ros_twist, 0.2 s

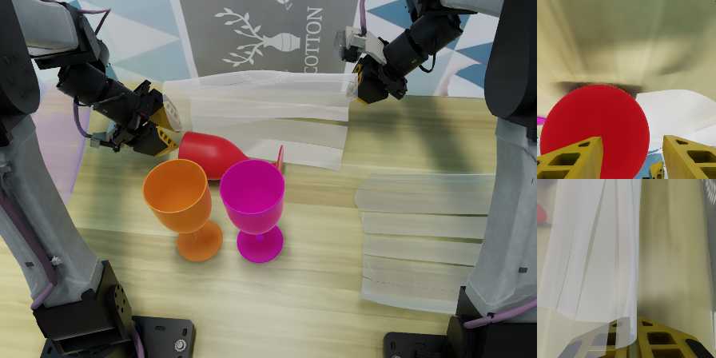R 423 -101 85, 0 62 -78, 100 1 0, 2. L 335 215 59, 2 -64 -77, 100 4 -1, 38. Camera -84 -5 568, 55 7 -83, 7 -100 -4

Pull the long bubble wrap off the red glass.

right_twist: {linear: {x: -0.001, y: 0.000, z: -0.003}, angular: {x: 0.00, y: 0.00, z: 0.00}}
right_gripper: {position: 0.000}
left_twist: {linear: {x: 0.000, y: 0.000, z: 0.000}, angular: {x: 0.00, y: 0.00, z: 0.00}}
left_gripper: {position: 0.038}
